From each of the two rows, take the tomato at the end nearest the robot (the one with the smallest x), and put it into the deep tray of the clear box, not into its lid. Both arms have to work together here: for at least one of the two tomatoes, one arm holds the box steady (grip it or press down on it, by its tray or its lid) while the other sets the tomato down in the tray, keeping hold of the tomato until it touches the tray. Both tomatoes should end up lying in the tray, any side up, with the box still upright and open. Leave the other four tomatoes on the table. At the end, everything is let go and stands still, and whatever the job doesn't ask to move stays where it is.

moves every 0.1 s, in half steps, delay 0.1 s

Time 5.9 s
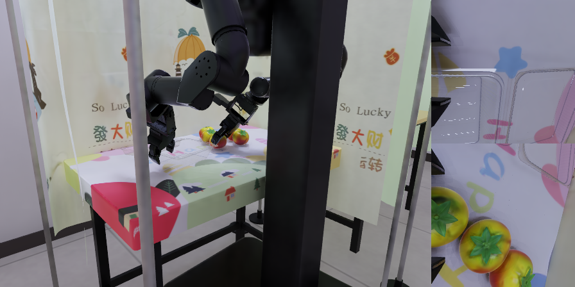C517 R504600582448581527547500589093e607523542 L458596518495586551555460573060e509518436

R496500502500500500487e501500511 L496500502500500500487e489498492
R499500503500500500487 L497504499500500500487
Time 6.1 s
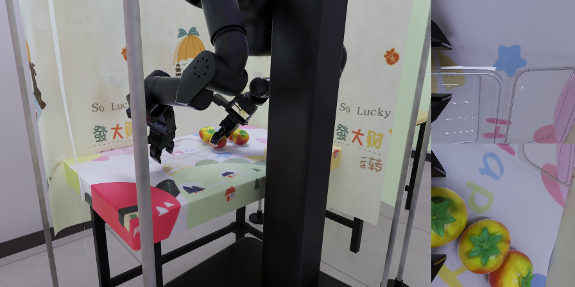C517 R504600582448581527547500588089e606523542 L458595519496586551555460573053e509518436

R499500503500498500487 L500502500500500500487
R499498503500500500487 L500502500500500500487
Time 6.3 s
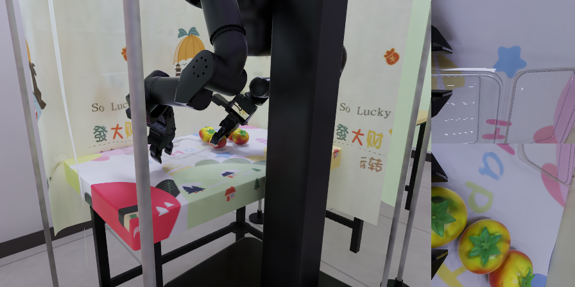C517 R504600582448581527547500588080e607523543 L457596518495586551555460573044e508518435

R501498502502500499487 L500500500500500500487
R501500502500500500487 L500500500500500500487
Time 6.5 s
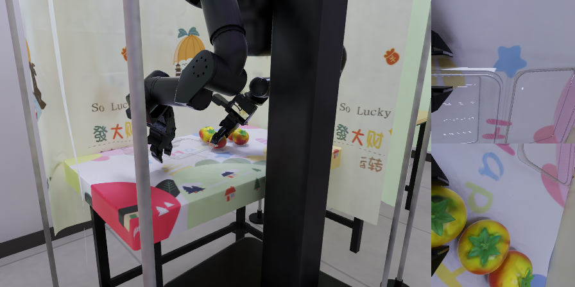C517 R504600582448581527547500588071e607523543 L457596518496586551555460573033e508518435

R500500500500500500487 L499500498500500500487
R500500500500500500487 L500500500500500500487
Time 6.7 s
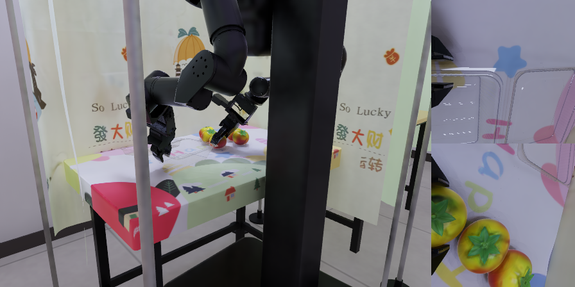C517 R504600582448581527547500588070e607523543 L457596518496586551555460573026e508518435

R500500500500500500494 L500500500500500500488
R500500500500500500494 L500500500500500500490
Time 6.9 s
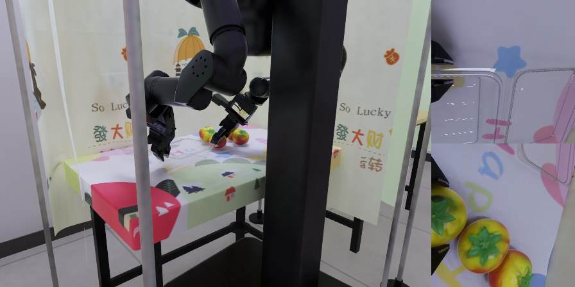C517 R504600582448581527547500588069e607523543 L457596518495586551555460573017e508518435

R500500500500500500494 L500500500500500500492
R500500500500500500504 L500500500500500500493
